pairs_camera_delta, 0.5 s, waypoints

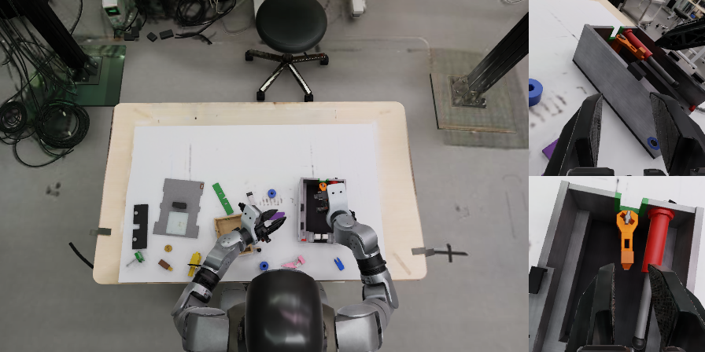R 183 72 1051, -9 -37 93, 99 -15 3, 22. L 42 110 1040, 79 -45 42, 61 50 -62, 33. Camera 1115, 1 -31 -95

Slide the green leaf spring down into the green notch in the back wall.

R: position x=+0 y=+1 z=+0 rotation rx=-0.1 ry=+0.0 rz=+0.0 grip=+1 | L: position x=-153 y=+39 z=-9 rotation rx=-13.8 ry=-25.8 rz=+19.4 grip=+2
